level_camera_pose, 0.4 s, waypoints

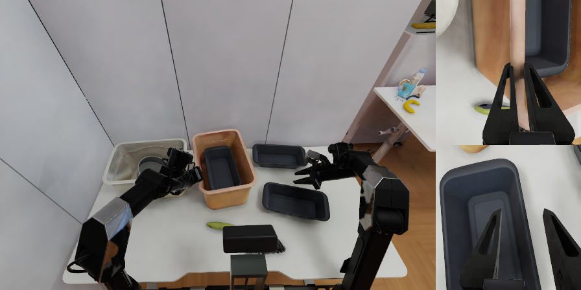R 292 686 467, -73 63 26, 41 9 91, 41. L -93 637 435, 36 75 55, 85 -51 15, 12. Camera 815, -2 72 69, 100 3 0
R573671367427563526541509591041 L477659359536575555585449515012

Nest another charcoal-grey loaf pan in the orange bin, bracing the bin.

R590682366420559511523513596042 L477659359536575555585449515000
